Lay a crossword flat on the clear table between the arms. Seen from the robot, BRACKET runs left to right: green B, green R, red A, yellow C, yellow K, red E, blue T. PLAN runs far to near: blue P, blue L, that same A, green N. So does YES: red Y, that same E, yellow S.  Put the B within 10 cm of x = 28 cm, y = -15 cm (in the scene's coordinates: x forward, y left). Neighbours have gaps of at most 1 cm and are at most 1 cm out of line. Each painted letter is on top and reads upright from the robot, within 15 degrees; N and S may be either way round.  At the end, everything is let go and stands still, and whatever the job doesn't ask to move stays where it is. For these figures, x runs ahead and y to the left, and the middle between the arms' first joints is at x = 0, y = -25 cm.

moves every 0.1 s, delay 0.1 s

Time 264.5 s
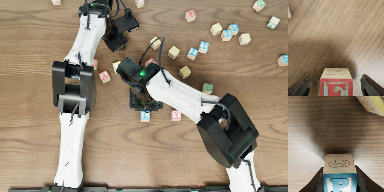C571 R504726314502600501600498500029 L483727377528594519552502415055

R500500500500500500520 L500499500500500500460
R500500500500500500520 L500499500500500500460
R500500500500500500514 L500499500500500500479
L500499500500500500486
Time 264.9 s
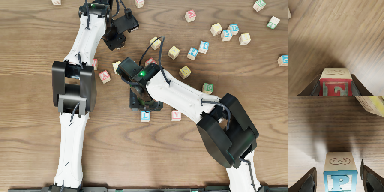C571 R505726314502600501600498500048 L483727377528594519552502415029

L500499500500500500486
L500499500500500500486
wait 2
R500489500501500502500
R499478501502500503500
R499466501504500505500
R498453502507500507500
R507450508507494507500 L500485501502500500490
